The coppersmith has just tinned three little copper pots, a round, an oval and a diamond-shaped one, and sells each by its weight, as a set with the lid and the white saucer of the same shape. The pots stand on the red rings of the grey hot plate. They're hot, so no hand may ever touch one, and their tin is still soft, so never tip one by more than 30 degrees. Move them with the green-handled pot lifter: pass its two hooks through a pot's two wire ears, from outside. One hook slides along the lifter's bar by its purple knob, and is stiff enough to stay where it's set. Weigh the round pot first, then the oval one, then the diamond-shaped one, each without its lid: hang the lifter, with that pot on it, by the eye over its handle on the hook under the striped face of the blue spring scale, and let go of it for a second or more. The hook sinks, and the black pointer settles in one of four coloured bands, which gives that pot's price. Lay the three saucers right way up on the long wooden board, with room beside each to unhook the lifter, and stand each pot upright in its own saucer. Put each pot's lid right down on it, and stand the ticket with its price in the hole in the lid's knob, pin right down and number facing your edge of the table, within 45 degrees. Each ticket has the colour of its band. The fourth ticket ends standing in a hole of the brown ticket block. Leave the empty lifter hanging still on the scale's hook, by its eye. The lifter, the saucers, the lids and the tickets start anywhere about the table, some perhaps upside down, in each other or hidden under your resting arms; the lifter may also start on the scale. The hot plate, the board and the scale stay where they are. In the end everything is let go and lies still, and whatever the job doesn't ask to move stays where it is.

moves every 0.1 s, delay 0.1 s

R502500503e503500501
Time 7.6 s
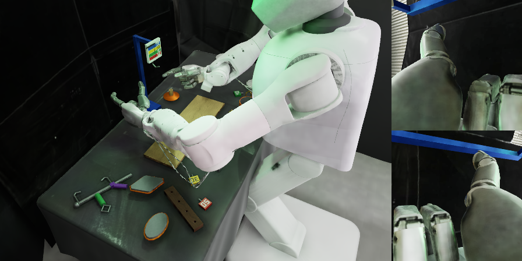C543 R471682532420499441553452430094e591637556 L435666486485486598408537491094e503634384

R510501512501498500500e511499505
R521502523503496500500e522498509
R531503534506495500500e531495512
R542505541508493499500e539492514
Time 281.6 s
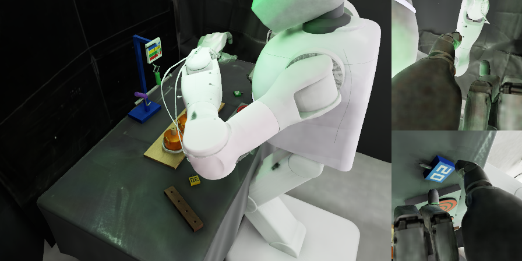C543 R572710531508595470597500525045e619596568 L528630495552560560477442578048e504624370

R500504500
R500504500
R500503499
R500503499
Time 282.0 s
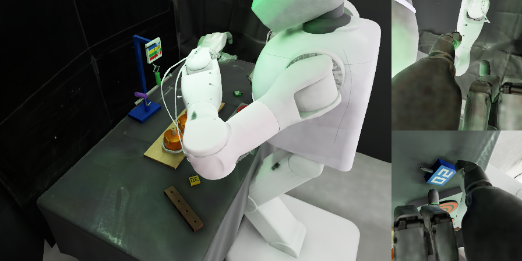C543 R572712531508595470597500525045e618597568 L528630495552560560477442578048e504624370

R500504500
R500503500
R500502500
R500503500
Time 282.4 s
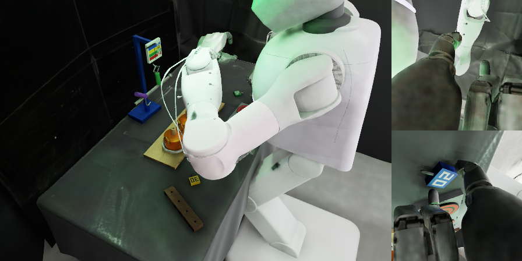C543 R572713531508595470597500525045e617598568 L528630495552560560477442578048e504624370

R500503500
R500502500
R500502500
hold
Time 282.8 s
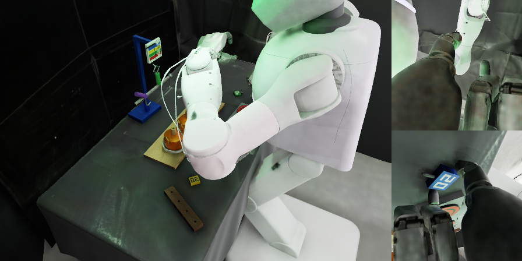C543 R572714531508595470597500526045e617598568 L528630495552560560477442578048e504624370

R500500500
R500500500
hold
hold
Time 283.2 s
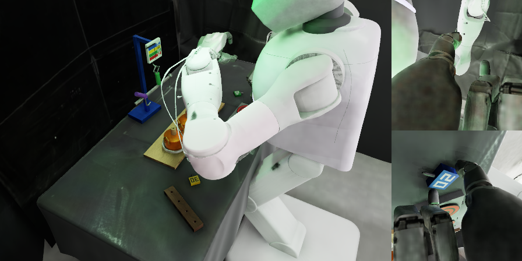C543 R572713531507595470597500525045e617598568 L528630495552560560477442578048e504624370

hold
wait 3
R500499500500500500460
R500499500500500500460
R500500500500500500473
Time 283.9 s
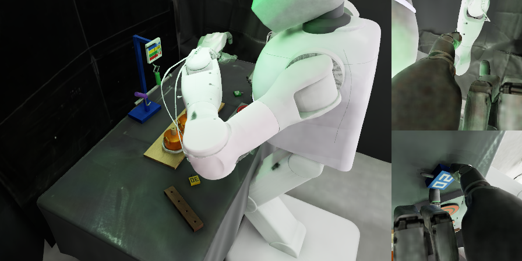C543 R572713531508595470597500526030e617598568 L528630495552560560477442578048e504624370

R500500500500500500473
R500500500500500500473
R498492500
R496485500
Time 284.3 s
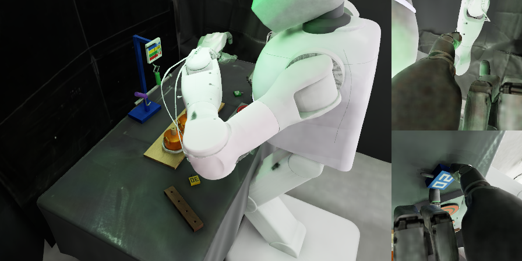C543 R572713531508595470597500526030e618597568 L528630495552560560477442578048e504624370

R484474499
R474466498
R473468499
R477472499
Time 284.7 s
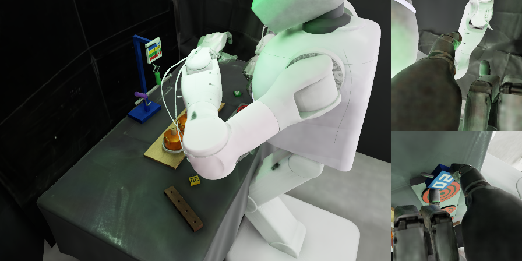C543 R564701530508595470597500525030e619590567 L528630495552560560477442578048e504624370

R488485500
R498497500
hold
hold
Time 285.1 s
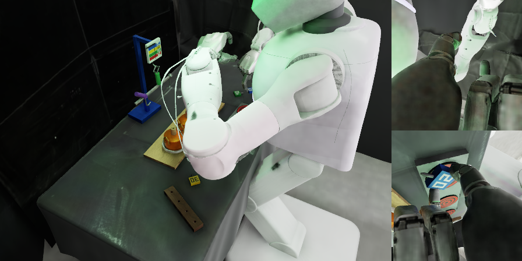C543 R560696530508595470597500525030e619587566 L528630495552560560477442578048e504624370

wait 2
R499500499e500500500
R497499497499501500490e499502500
R495499494e499503501
R492499491498501499490e498506501
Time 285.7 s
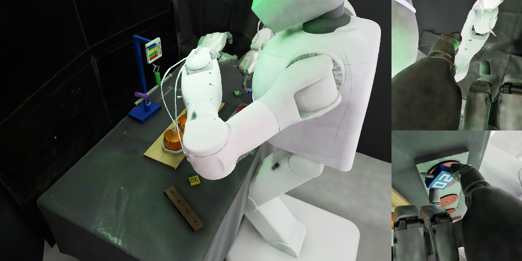C543 R559696529507595469597500525030e619587566 L528630495552560560477442578048e504624370

R489498488496502499490e497507502
R488497486495502499490e496509502
R487496484495502498490e496510502
R486495481494503498490e497511502
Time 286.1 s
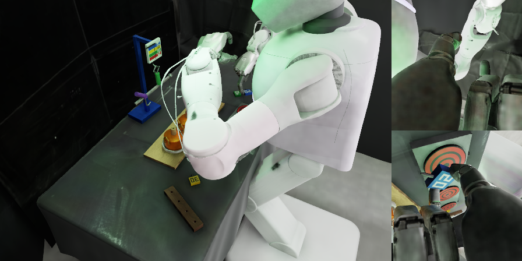C543 R554694524508593464597500522030e617590567 L528630495552560560477442578048e504624370

R484494480494503498490e497513502
R484492479493503497490e497514502
R484490478492504497490e498514502
R483488477491504497490e499515502
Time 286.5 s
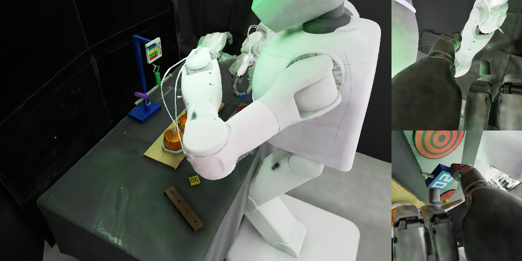C543 R547691515509588454598499518030e616596568 L528630495552560560477442578048e504624370

R483486478491504497490e499516501
R485484480490504496490e501516501
R486482481490504496490e502516500
R487481482490504496490e503516500
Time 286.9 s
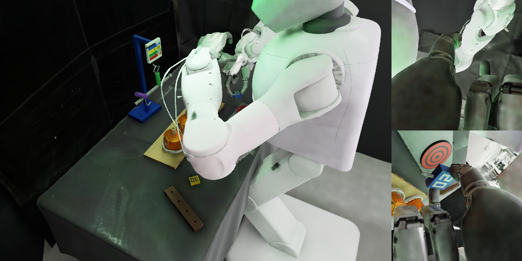C543 R539684506510580441599497512030e616603568 L528630495552560560477442578048e504624370

R487479484489504496490e504515500
R489477487489504495490e505514499
R490476491489504495490e507514499
R492476493490504496490e508513499
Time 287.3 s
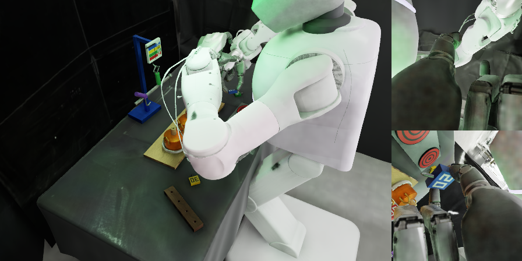C543 R533674500510569428599493507030e618609568 L528630495552560560477442578048e504624370

R493476496490504496490e508512498
R494475498490503496490e508511498
R496475500490502496490e509510498
R498475502491502496490e509508498
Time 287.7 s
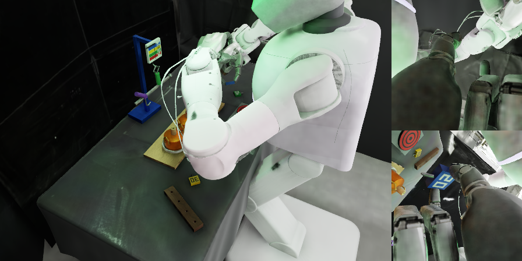C543 R530662499510557418599488504030e622614567 L528630495552560560477442578048e504624370

R499476504492502496490e510507498
R500477505492502497490e509506498
R501479506492501497490e509505498
R502480506493501497490e508504498
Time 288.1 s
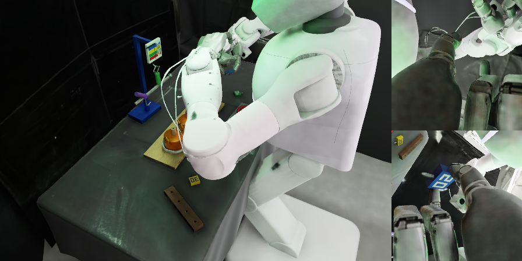C543 R529652500510545411599484503030e625617566 L528630495552560560477442578048e504624370

R502480506494501498490e509503498
R503482507495500499490e508502498
R503484506496500499490e507502498
R503486505496500498490e506501498
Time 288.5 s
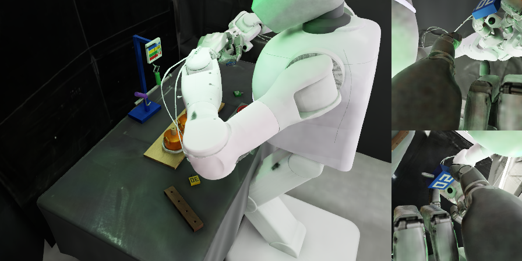C543 R531643503510537408598482504030e629618565 L528630495552560560477442578048e504624370

R503489504497500498490e505501499
R503492504e504500499
R503494503498500500490e503500499
R501496501e501500500
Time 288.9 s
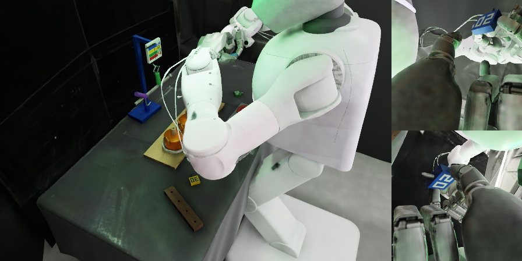C543 R532639505511534406598481504030e631618565 L528630495552560560477442578048e504624370

Re500500500
hold
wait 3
L501503503
L502505505
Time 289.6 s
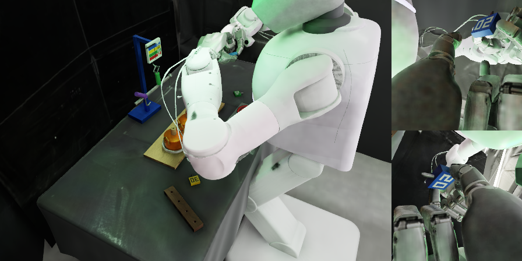C543 R532638505511533406598481504030e631618565 L528630496552560560477442578048e504624370

L503507507500500501490
L503509509500500501490
L503509509500499500492
L504509508
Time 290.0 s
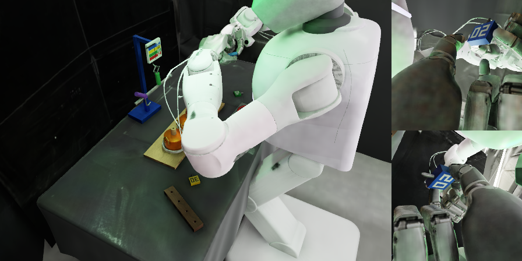C543 R532638505511533406598481504030e631618565 L529633499552561560477442578038e504626373

L504509508
L503508507
L503506506
L503506505
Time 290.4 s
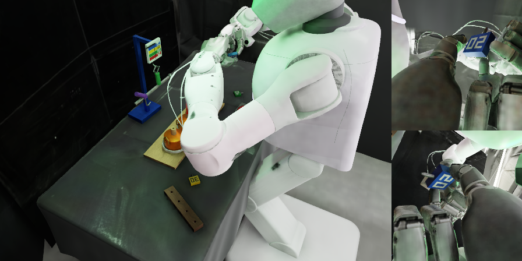C543 R532638505511533406598481504030e631618565 L531637502551561561476442578035e503628376

L501503503500500500467
L500501501500500500467
L500500501501500501495
L499500500501500501495
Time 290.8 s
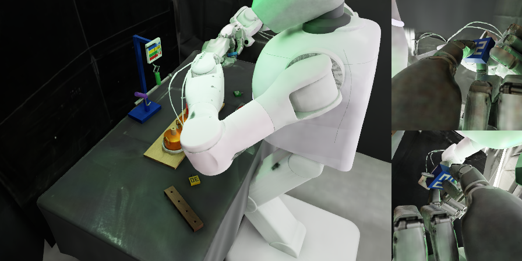C543 R532638505510533406598481504030e631618565 L531638503552561561476442578008e503629377

L500500500500500500495
R501501500500500500521
R500501500500500500521
R500500500500500500518
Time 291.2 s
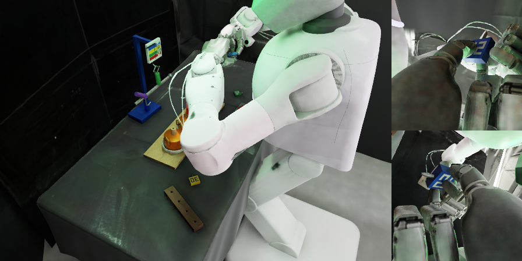C543 R532638505511533406598481504036e631618565 L532638503551561561476442578008e503629377

hold
hold
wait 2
R499494504 L500496500
R498488507 L500492500
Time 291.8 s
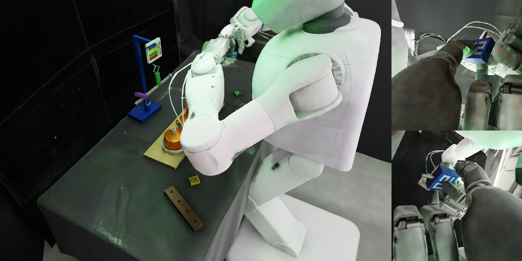C543 R532638505511533406598481504045e631618565 L531638503551560561476442578008e503629377

R498483509 L500489500
R498480511 L500487500
R498480512 L500486500
R498479512 L500486500
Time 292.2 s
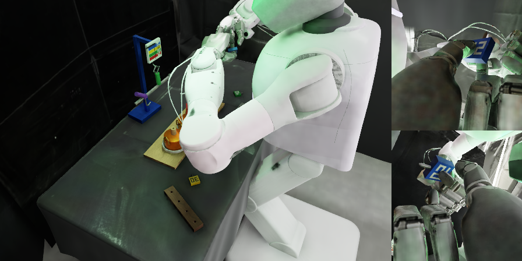C543 R531630510511532406598481504045e631616565 L531633503551560561476442578008e502627377

R498482510 L500488499
R498486508 L500491499
R499493504 L500496500
hold
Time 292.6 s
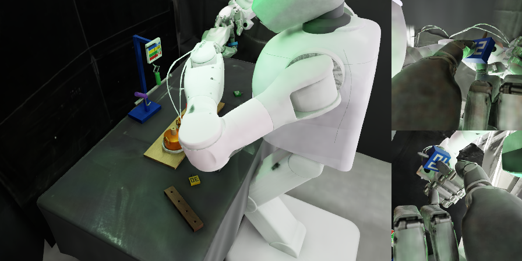C543 R530623513510533406598481504045e631615566 L531628503551560561476442578008e502626377

hold
hold
L487513497495497499495e501497495
L453545487483487498495e503488483
L414578465471475497495e508479469
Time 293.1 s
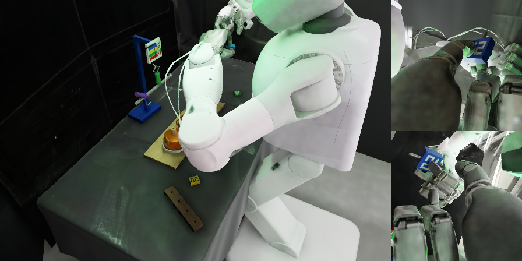C543 R530623514511533406598481504045e631615566 L526634502549564559472448580008e503624375

L392594435465467495495e515475460
L393589409466465493495e519476460
L415569405472469493495e520481466
L451541432483480496495e514489479
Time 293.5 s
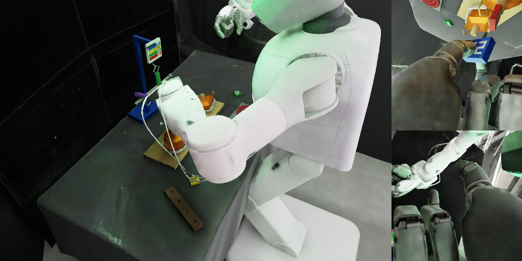C543 R530623514511533406598481504045e631615566 L483671472531586540432491573008e508615361

L483514473494492499495e506495492
L498502496
hold
hold
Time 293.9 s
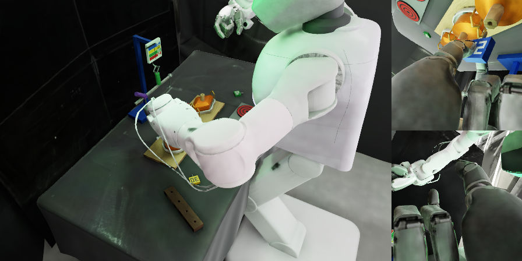C543 R530623514511533406598481504045e631615566 L474678460528590534423500564008e511613356

hold
L500501500
L500503499
L500504499
L500504499
L501504500
L501504500
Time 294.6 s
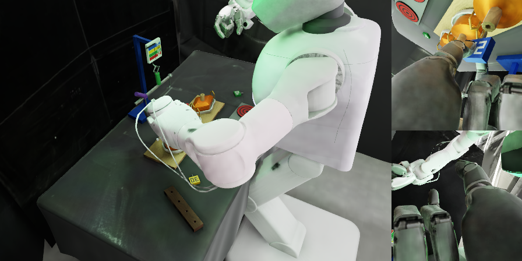C543 R530623514511533406598481504045e631615566 L474679460528590534423500564008e511613356

L500504500
L500504500
L501504500
L501504500
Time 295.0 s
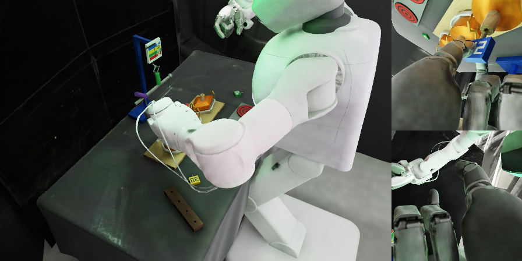C543 R530623514511533406598481504045e631615566 L474681460528590534423500564008e510613357

L501504500
L500504500
L500504500
L501505500
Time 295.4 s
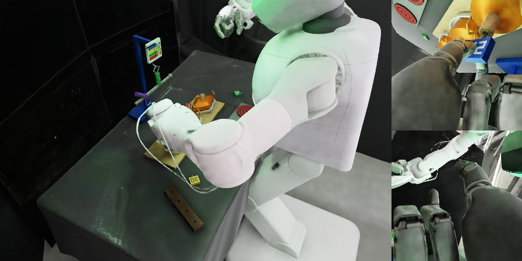C543 R530623514511533406598481504045e631615566 L474682460528590535423500564008e510614357

L501505499
L500504499
L500503500
L500503500
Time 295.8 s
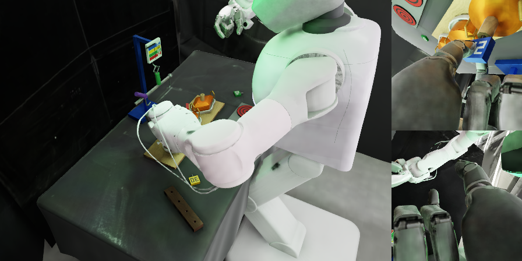C543 R530623514511533406598481504045e631615566 L474684460528590534423500564008e510614357

L500503500
L500503500
L500503500
L500502500
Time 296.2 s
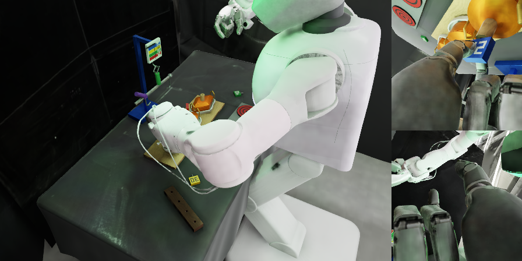C543 R530623514511533406598481504045e631615566 L474685460528590534423500564008e510615358

hold
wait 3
L500501500501500500527
L500501500501500500527
L501500499500500500517
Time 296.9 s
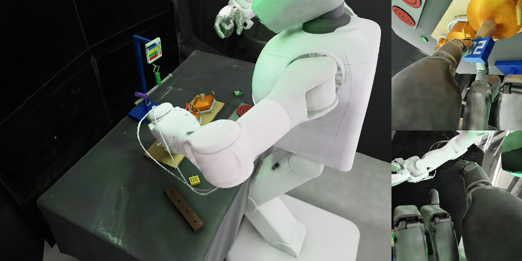C543 R530623514511533406598481504045e631615566 L474685460528589535423499564020e510615358

hold
hold
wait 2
L499494499
L498488498
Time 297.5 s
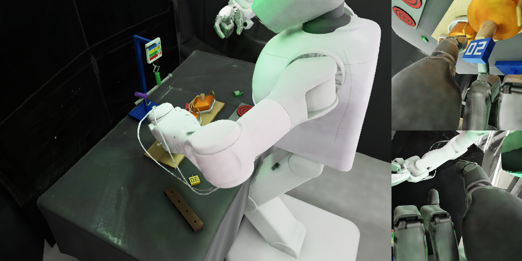C543 R530623514511533406598481504045e631615566 L474685460528589535423499564030e510614357

L500479496
L503472495
L506472495
L508474495
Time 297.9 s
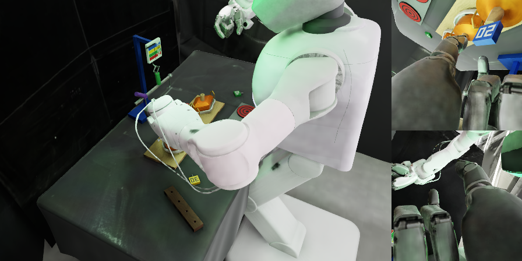C543 R530623514511533406598481504045e631615566 L475675458528589535423499564030e512612354

L505486497
L500497499
hold
hold
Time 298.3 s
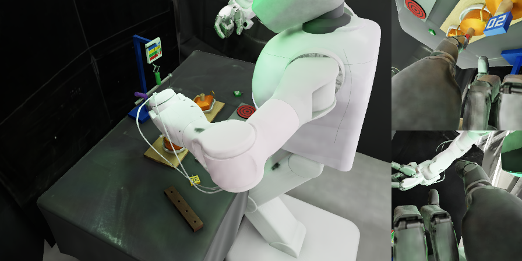C543 R530623514511533406598481504045e631615566 L477670457528589535423499564030e514610351

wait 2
R499503499e499502500
R496510497502500500500e497506500
R493520494505502500500e495512499
R490530490506503500500e495519497
R488537488506504500500e494525495
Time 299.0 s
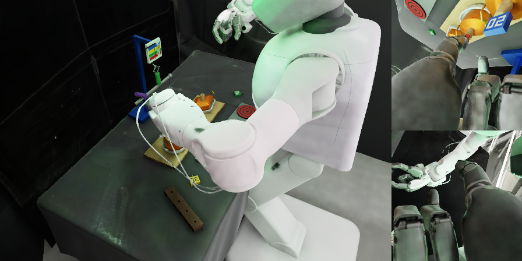C543 R528630512509537408598480502045e629619565 L477670457528589535423499564030e514610351

R487541488507506501500e496530492
R486544489508509502500e499535488
R485546491507512502500e503538483
R485546496506514502500e508540478
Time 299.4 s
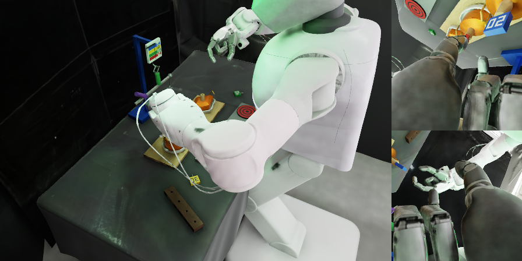C543 R522648508498548413598483488045e629633560 L477670457528589535423499564030e514610351

R487545502507518502500e514540472
R491545510507521501500e521537467
R496546518506524500500e526533463
R503546527507526499500e530527459
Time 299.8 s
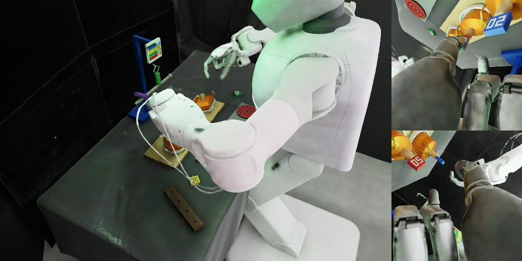C543 R517668511472558423590488458045e635649548 L477670457528589535423499564030e514610351

R512545534508527497500e533521456
R521543540509528495500e534514456
R530541543509528493500e534507456
R538538542509526492500e532501458
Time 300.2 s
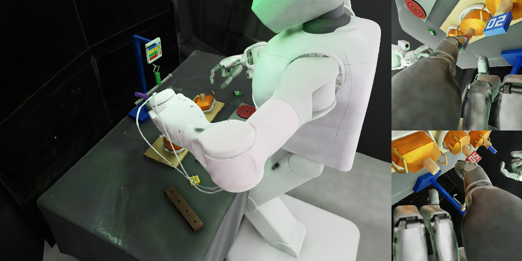C543 R524687527449569449564492424045e649656529 L477670457528589535423499564030e514610351

R543533539509523492500e529496462
R544527534509519492500e525493467
R539520527508515493500e520492474
R531513519505511495500e514493481
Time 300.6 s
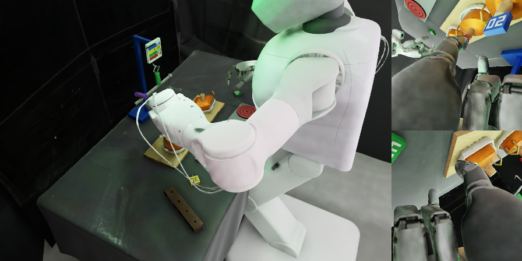C543 R542700543446581477536498407045e660655514 L477670457528589535423499564030e514610351

R518507511503507497500e508496489
R506502504501503499500e502499496
hold
hold
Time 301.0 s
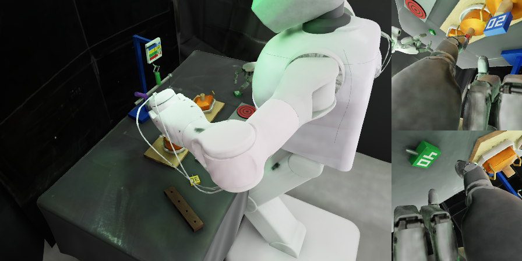C543 R549703547448584485527500404045e663653509 L477670457528589535423499564030e514610352

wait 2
L504498503501502501500e500501500
L513495514504507503500e498505502
L524490526508513505500e496510505
L537485534511518507500e496516507
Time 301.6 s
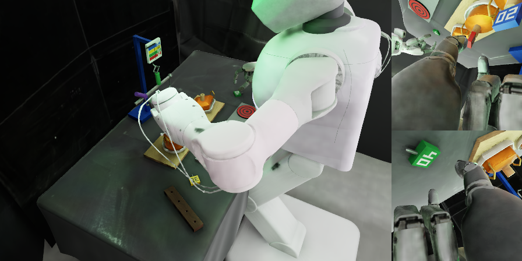C543 R549703547447584485527500404045e663653509 L481669461528589537428494569030e514612352

L546480538514521510500e497521508
L551476536517523511500e499525508
L553473530518523511500e502528508
L551471523519521511500e505529507
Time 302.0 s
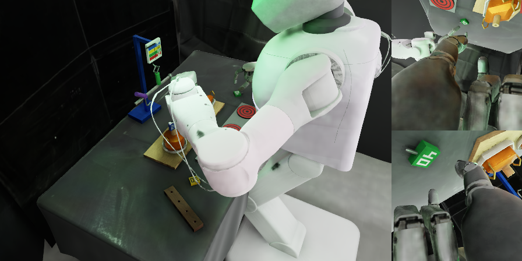C543 R549703547447584485527500404045e663653509 L501658477529583548457467584030e513621356

L545471516519518512500e508528505
L537474509517515512500e510526503
L528479504514511510500e511522502
L518486501510507508500e510517501
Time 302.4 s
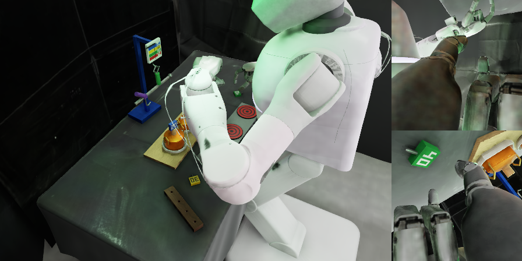C543 R549703547447584485527500404045e663653509 L519646482529573561487440579030e516632357

L510492500506504505500e506510500
L504497500502501502500e502503500
hold
hold
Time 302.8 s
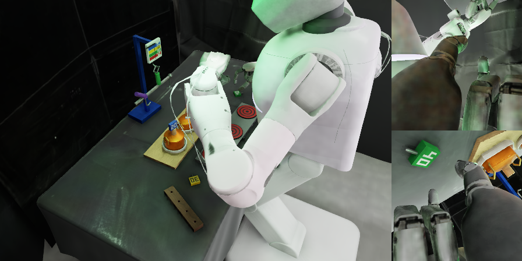C543 R549703547447584485527500404045e663653509 L523643483528570565494433574030e519636358

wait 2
R500502500
R500503501501499500500
R500503501
R500503501e496507487
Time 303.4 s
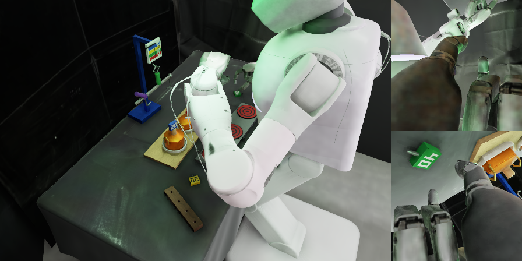C543 R549704547448584485528500404045e663654509 L523643483528570565494433574030e519636358

R500503501e495509484
R500504501
R500504501500499499500
R500502501
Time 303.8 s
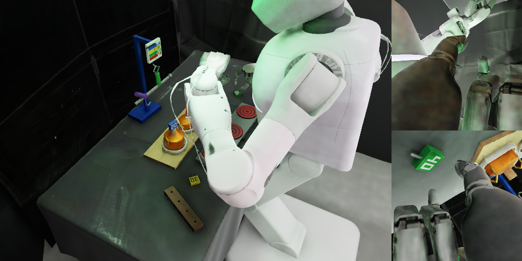C543 R549705548448584485528500404045e662656505 L523643483528570565494433574030e519636358

R500502501e497504492
R500503500e496505490
R500504500
R500504501
